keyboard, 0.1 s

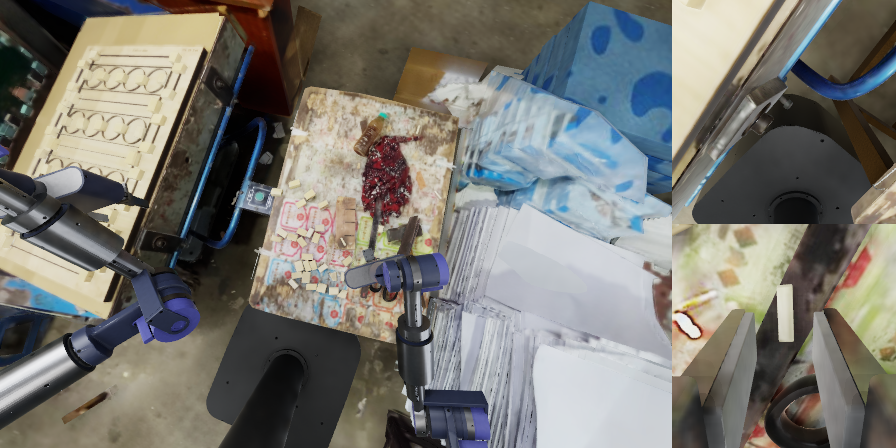R 98 770 -34, 0 100 0, 96 0 27, 19. L -491 570 106, 2 100 0, 94 -1 34, 90. Camera 816, 0 99 13, 100 0 0

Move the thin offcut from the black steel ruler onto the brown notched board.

R> f3 w1
